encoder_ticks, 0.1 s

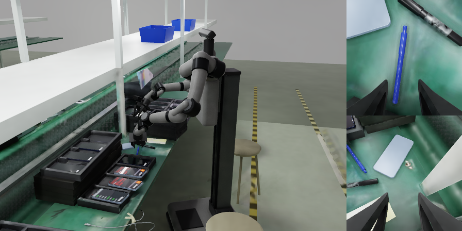R joints 38 54 27 -142 26 38 -32, 434 -241 162, 61 44 -65, 61 -79 4, 39. L joints -26 30 -56 -91 -11 26 -51, 454 3 57, -4 -46 -89, -100 8 0, 39. Torso joints 693. Base. Camera 621 1729 883, -20 -92 -34, -98 22 0
2480,2664,2350,437,2346,2477,1684,39,1751,2385,1413,1016,1919,2346,1465,39,693,0,0,2048

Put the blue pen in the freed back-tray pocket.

2480,2664,2350,437,2346,2477,1684,40,1744,2371,1407,1031,1907,2329,1449,39,693,0,0,2048
